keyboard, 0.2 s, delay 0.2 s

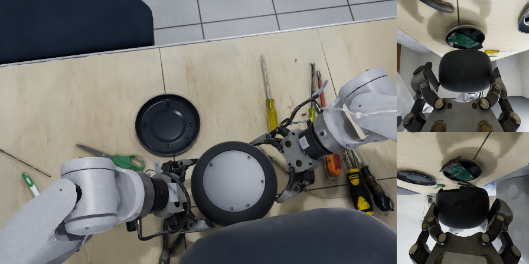R 128 741 161, -62 74 -28, 42 1 -91, 117. L 6 742 123, 67 73 13, -17 -1 99, 118. Camera 856, 0 95 32, 100 0 0

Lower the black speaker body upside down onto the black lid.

R> f13 w2 q1 x4 L> d1 f10 s1 k1 q1 j2 x4
